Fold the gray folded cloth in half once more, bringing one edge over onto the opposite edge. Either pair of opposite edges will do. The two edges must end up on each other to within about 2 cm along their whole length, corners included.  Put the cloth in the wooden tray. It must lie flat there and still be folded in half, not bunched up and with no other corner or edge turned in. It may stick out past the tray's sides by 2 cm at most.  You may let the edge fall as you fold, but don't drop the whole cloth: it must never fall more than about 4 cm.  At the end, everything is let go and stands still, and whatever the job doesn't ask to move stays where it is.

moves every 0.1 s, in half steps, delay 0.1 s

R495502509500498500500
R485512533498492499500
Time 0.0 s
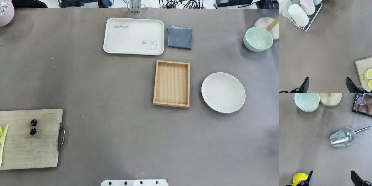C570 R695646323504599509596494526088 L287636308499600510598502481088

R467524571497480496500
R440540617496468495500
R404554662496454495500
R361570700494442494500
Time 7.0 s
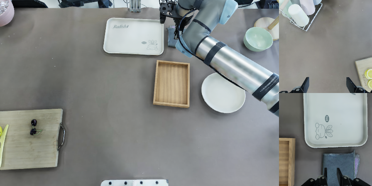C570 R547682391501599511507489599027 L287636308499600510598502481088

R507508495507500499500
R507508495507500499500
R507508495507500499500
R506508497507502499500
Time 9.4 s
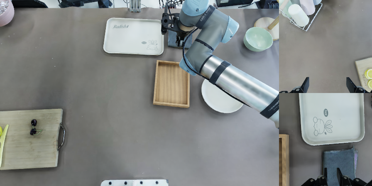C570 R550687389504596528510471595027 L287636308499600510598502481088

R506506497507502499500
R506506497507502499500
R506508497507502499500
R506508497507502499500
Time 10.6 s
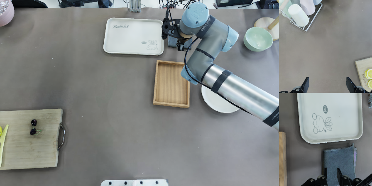C570 R552689388505593537511463592027 L287636308499600510598502481088

R505508496507500499500
R506508497507500499500
R506508497507502499500
R505508498506502501500
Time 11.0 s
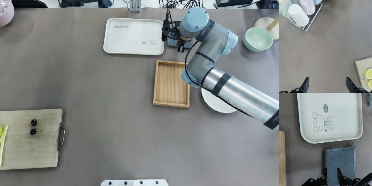C570 R552690388505592540511460591027 L287636308499600510598502481088

R505508498506502501500
R504508497506502501500
R504508497507502499500
R504506497
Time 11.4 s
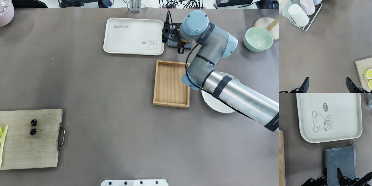C570 R552691388505591542512458590027 L287636308499600510598502481088

R504506497
R504506497
R504506497
R504508497
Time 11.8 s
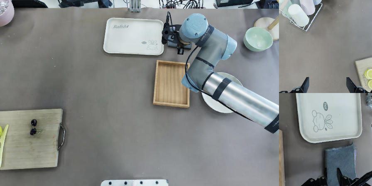C570 R552691388506590544513456589027 L287636308499600510598502481088

R504508497
R505510498
R506512497
R505512498
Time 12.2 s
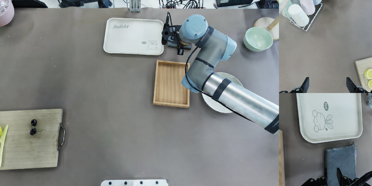C570 R552692387506590544513456589027 L287636308499600510598502481088

R505510498
R505510498
R505510498
R504510497
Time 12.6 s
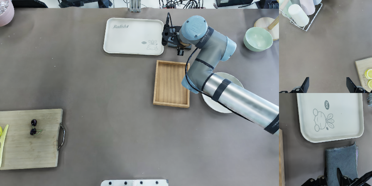C570 R553693387506590544513456589027 L287636308499600510598502481088

R503510499
R503510499
R503510499
R503510499
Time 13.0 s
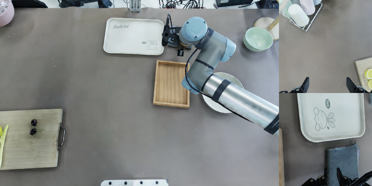C570 R553694387506590544513456589027 L287636308499600510598502481088

R500508500
R500508500
R500508500
R500508500
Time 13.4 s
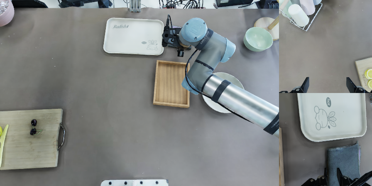C570 R553695387506590544513456589027 L287636308499600510598502481088

R500508500
R500508500
R500508500
R498508499
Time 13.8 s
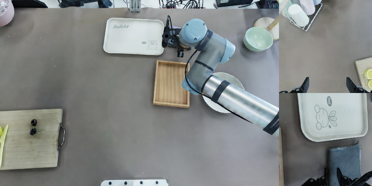C570 R553696387506590544513456589027 L287636308499600510598502481088

R498506499
R498506499
R500506500
R499506502
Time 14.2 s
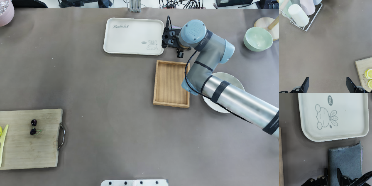C570 R553697387506590544513456589027 L287636308499600510598502481088

R500506500
R500500500
R500500500
R501498498
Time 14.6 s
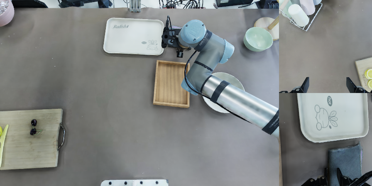C570 R553697387506590544513456589027 L287636308499600510598502481088

R501496498
R503494499
R503494499
R504496500500500500474
R504498500500500500474
R507500499500500500474
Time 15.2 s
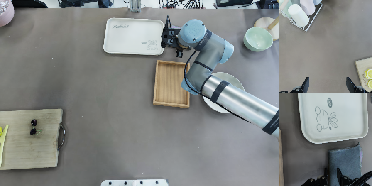C570 R552697387506590544512456589027 L287636308499600510598502481088

R506500501
R506498501500500500487
R504498500500500500491
R504498500500500500491
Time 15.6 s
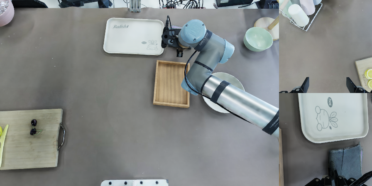C570 R552697387506590544512456589009 L287636308499600510598502481088

R504498500500500500491
R505498503
R505498503
R505500503
R505498503
R505480491488500501491
R502462479474500502491
R501444469461500504491
R500432462454502505491
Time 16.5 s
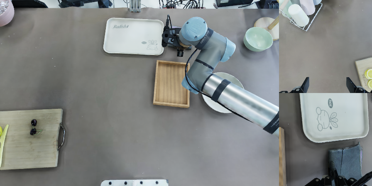C570 R553695385505592538512462591009 L287636308499600510598502481088

R497422460449500507491
R496418457447500506491
R497418455446500508491
R497416455446500508491
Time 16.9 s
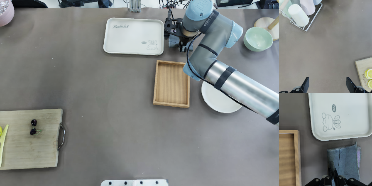C570 R552686380503598518513482598009 L287636308499600510598502481088

R497434467459502505491
R498452478473502504491
R499470488485502503491
R500484496493502501491
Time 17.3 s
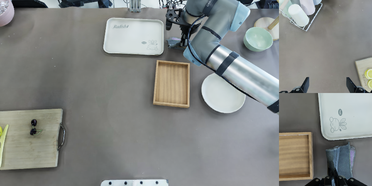C570 R552679376501600502513498599009 L287636308499600510598502481088

R501490498
R502494501
R501494503
R501496503
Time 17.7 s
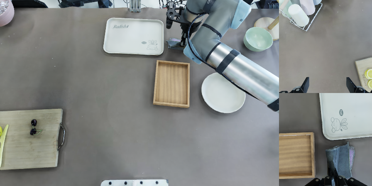C570 R552678376500600500514500599009 L287636308499600510598502481088

R501496503
R501496503
R502496501
R502496501
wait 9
R502502513
R503502524
R505502537
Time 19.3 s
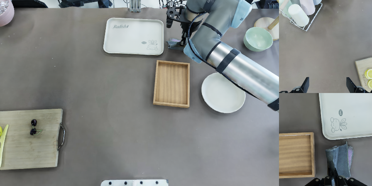C570 R552678376501600500514500599009 L287636308499600510598502481088

R504502543
R504506548
R504510548
R504514548
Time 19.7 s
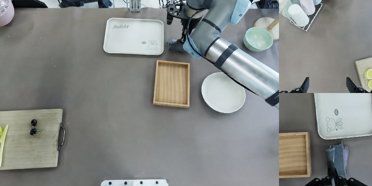C570 R553678382501600500514500599009 L287636308499600510598502481088

R505514546
R504512536
R503514533
R503516529
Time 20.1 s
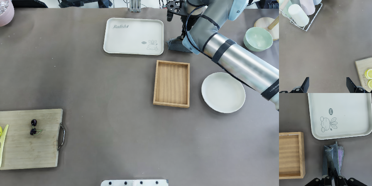C570 R554680386501600500514500599009 L287636308499600510598502481088

R501518528
R502518526
R502518526
R501516523
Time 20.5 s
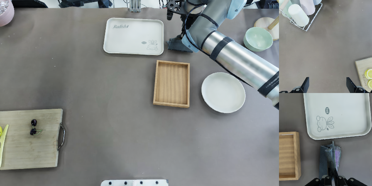C570 R554682390501600500514500599009 L287636308499600510598502481088

R500514521
R501512519
R500512516
R500510516
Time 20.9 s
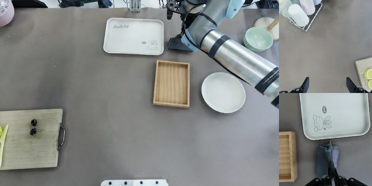C570 R555684392501600500514500599009 L287636308499600510598502481088

R500510516
R500508513
R500508513
R501506512
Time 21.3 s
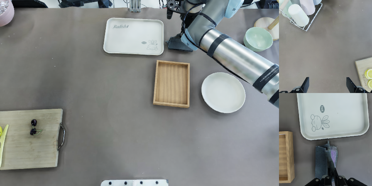C570 R555685393501600500514500599009 L287636308499600510598502481088

R499506511
R499506511
R500506509
R500504509
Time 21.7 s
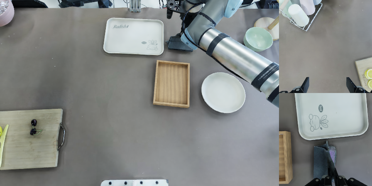C570 R555686395501600500514500599009 L287636308499600510598502481088

R500504509
R500504509
R500504509
R500504509
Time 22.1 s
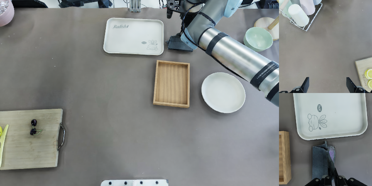C570 R555686395501600500514500599009 L287636308499600510598502481088

R498504508
R498506508
R498506508
R499504506
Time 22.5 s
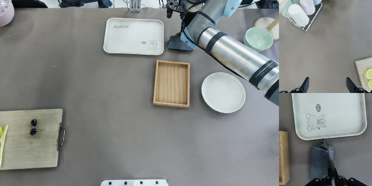C570 R555687396501600500514500599009 L287636308499600510598502481088

R500504504
hold
hold
hold
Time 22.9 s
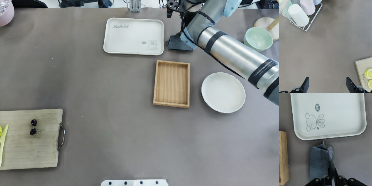C570 R555687397501600500514500599009 L287636308499600510598502481088

hold
hold
R497500501499498502527
R498500499500498500527
R498500499500498500527
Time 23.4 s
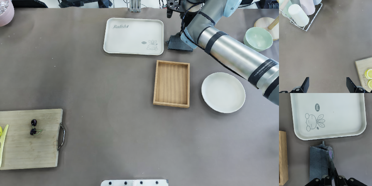C570 R555687397500600500514500599009 L287636308499600510598502481088

R498500499500500500527
R498500499500500500516
hold
hold
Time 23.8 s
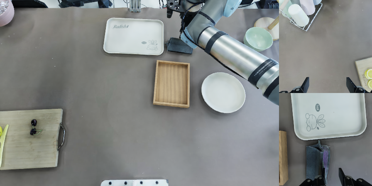C570 R555687397500600500514500599036 L287636308499600510598502481088

hold
hold
hold
hold
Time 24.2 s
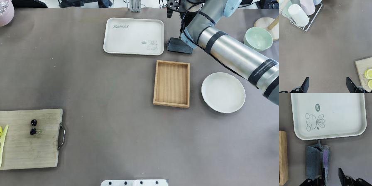C570 R555687397500600500514500599035 L287636308499600510598502481088

hold
hold
R500480500
R500460500
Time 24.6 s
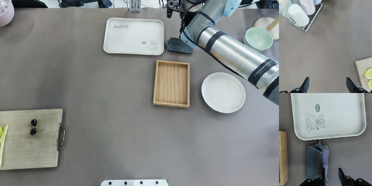C570 R555687397500600500513500599035 L287636308499600510598502481088

R502440492
R507426483
R508438486
R508456489
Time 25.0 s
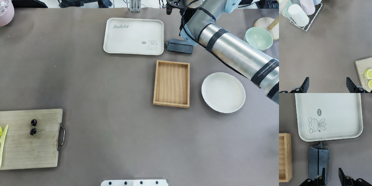C570 R554680396500600500513500599035 L287636308499600510598502481088

R508476493
R509488496
R510496498
R509498500
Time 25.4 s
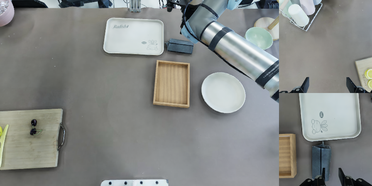C570 R553677395500600500513500599035 L287636308499600510598502481088

R509500500
R509500500
R509500500
R509500500
R509502500
R511502501
R508502502
R508500502
R506502501
R506502501
R506502501
R506502501
R506502501
R506500501
R504500500
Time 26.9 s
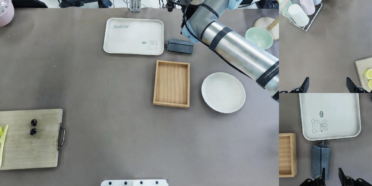C570 R554677395500600500513500599035 L287636308499600510598502481088

hold
hold
R504500497500508500500
R505500496500516500500
R507500495500526500500
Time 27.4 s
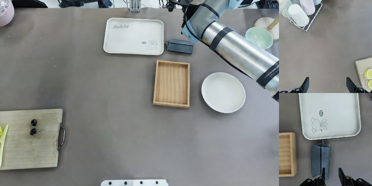C570 R555677395500600500515500599035 L287636308499600510598502481088

R509502491500538500500
R513502489500548500500
R515502485500558500500
R518502483500566500500
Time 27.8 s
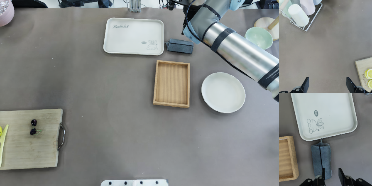C570 R556677394500600500531500595035 L287636308499600510598502481088

R519502481500572500500
R520502479500580500500
R523502478500584500500
R524502476500588500500
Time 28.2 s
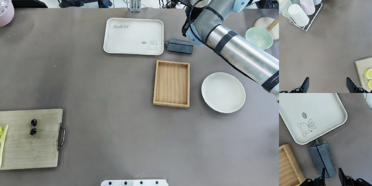C570 R559677391501600500558500581035 L287636308499600510598502481088

R525502475502590501500
R526502473502592501500
R526502473502592501500
R524500472500590500500
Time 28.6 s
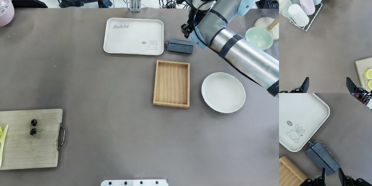C570 R562678388500600500584500554035 L287636308499600510598502481088

R523500474500588500500
R520500475500584500500
R519500476500578500500
R518500478500570500500
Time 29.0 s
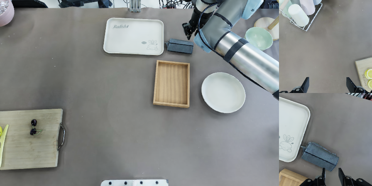C570 R565678385500600500598500520035 L287636308499600510598502481088

R516500479500562500500
R514498482500554500500
R510498485500542500500
R506498489500532500500
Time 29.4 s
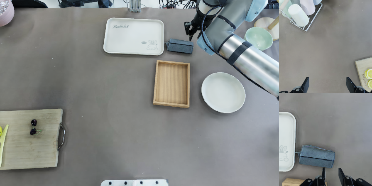C570 R567678383500600500600500495035 L287636308499600510598502481088

R504500493500520500500
R502500496500512500500
hold
hold
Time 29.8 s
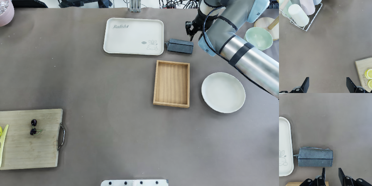C570 R568678382500600500599500487035 L287636308499600510598502481088

hold
hold
R498512499
R499524497
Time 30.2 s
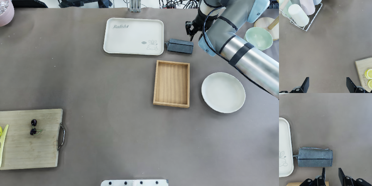C570 R568678382500600500599500486035 L287636308499600510598502481088

R497536496
R496544495
R496550495
R496550495
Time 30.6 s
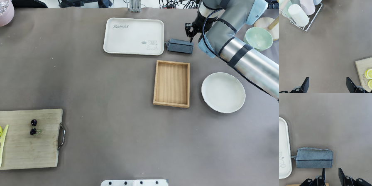C570 R568681382500600500599499485035 L287636308499600510598502481088

R496550495
R495550497
R492550498
R492550498
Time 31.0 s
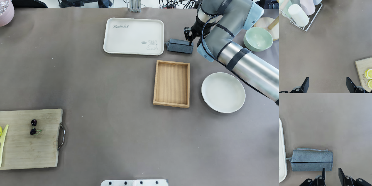C570 R569687381501600499599499485035 L287636308499600510598502481088

R492550498
R492550498
R494544499
R494536499
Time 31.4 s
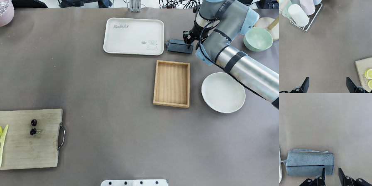C570 R569693381501600499599499485035 L287636308499600510598502481088

R493528501
R493522501
R491516500502500501465
R492510498502500501465
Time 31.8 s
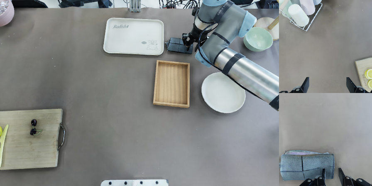C570 R569696382501600500599499485035 L287636308499600510598502481088

R492506498502500501465
R492504498
R496504498500500500479
R496504495499498502490
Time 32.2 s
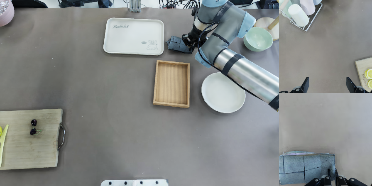C570 R568697382500600500599500485010 L287636308499600510598502481088

R496504495499498502491
R496504495499498502491
R496504498500498500491
R496504498
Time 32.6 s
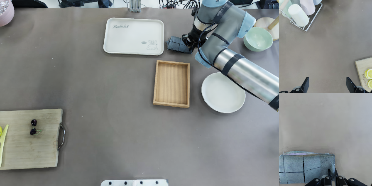C570 R568697382500600500599500485010 L287636308499600510598502481088

R496504498
R496504498
R496504498
R494470499
R489436499
R487404500
R488380501
R489368503
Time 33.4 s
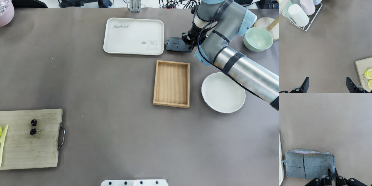C570 R566689381500600500599500485010 L287636308499600510598502481088

R487362502
R487360502
R487358502
R490392502
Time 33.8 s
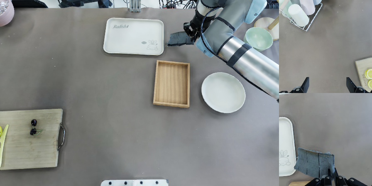C570 R565673382500600500599500485009 L287636308499600510598502481088

R492424502
R494454503
R496474503
R496486503
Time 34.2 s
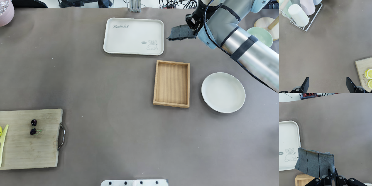C570 R564665382501600500599499485009 L287636308499600510598502481088

R496490503
R496492503
R496494503
R499494502
R499496502
